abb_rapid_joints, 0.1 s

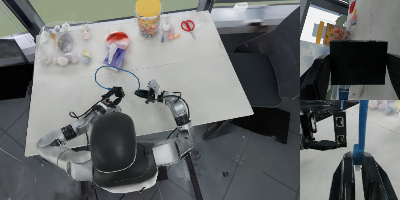R joints -26 -38 -1 -11 44 38 49, 313 -75 141, 44 89 -15, 85 -46 -24, 7. L joints -53 64 -67 -25 4 13 12, 326 13 140, 68 -71 -15, -34 -12 -93, 56. Camera -68 -80 900, 40 -6 -91, -17 -99 -1
T_ROB_R: MoveAbsJ [-26.0,-38.1,-0.6,-11.0,43.6,38.0,49.0], vmax, fine, tool0;
T_ROB_R: g_MoveTo 7.1;
T_ROB_L: MoveAbsJ [-52.6,63.9,-66.9,-25.1,3.5,13.4,12.2], vmax, fine, tool0;
T_ROB_L: g_MoveTo 55.7;

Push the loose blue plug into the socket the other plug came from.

T_ROB_R: MoveAbsJ [-25.8,-35.9,-1.9,-12.7,46.0,39.8,45.8], vmax, fine, tool0;
T_ROB_R: g_MoveTo 0.0;
T_ROB_L: MoveAbsJ [-48.9,60.5,-64.1,-23.5,-3.4,10.4,16.3], vmax, fine, tool0;
T_ROB_L: g_MoveTo 14.4;
